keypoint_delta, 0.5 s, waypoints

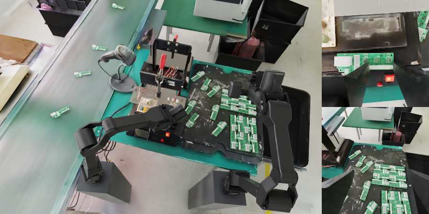R 372 642 467, 9 60 79, 99 -1 -11, 86. L 39 852 386, 11 92 37, 95 0 -30, 36. Camera 942, 2 87 50, 100 -2 0

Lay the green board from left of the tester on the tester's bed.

R500500500501499500500499500 L500500500517500494482500504
